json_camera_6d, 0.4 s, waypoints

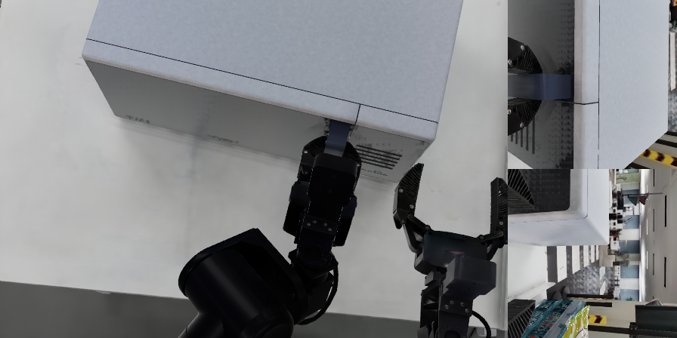R 283 -4 1003, 19 -92 35, 98 18 -4, 99. L 111 -25 1009, 21 -62 75, 97 25 -7, 26. Camera 1174, 0 -25 -97
{"right": {"position": [0.283, -0.004, 1.003], "rotation": [0.026, -0.347, -0.938, 0.982, 0.184, -0.041], "gripper": 0.099}, "left": {"position": [0.111, -0.025, 1.009], "rotation": [0.142, -0.743, -0.654, 0.967, 0.246, -0.070], "gripper": 0.026}}

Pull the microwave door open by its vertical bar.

{"right": {"position": [0.283, -0.004, 1.003], "rotation": [0.026, -0.347, -0.938, 0.982, 0.184, -0.041], "gripper": 0.099}, "left": {"position": [0.099, 0.001, 1.003], "rotation": [0.186, -0.731, -0.657, 0.943, 0.321, -0.089], "gripper": 0.009}}
